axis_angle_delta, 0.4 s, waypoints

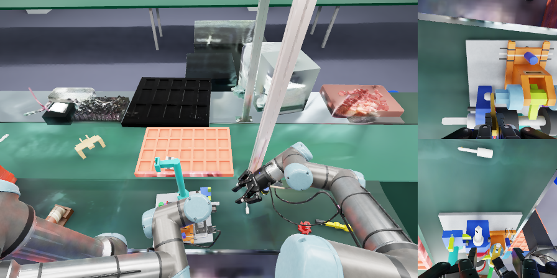R 388 -77 163, -20 69 -70, -97 -21 7, 50. L 337 71 121, 40 6 -92, -15 99 0, 9. Camera -59 10 974, 68 4 -73, 5 -100 0

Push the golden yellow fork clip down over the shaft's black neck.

right position: 0.0 0.0 0.0; gripper: 5.0
left position: -0.1 0.1 -0.4; rotation: 0.97 -0.22 0.02 0.1; gripper: 0.0
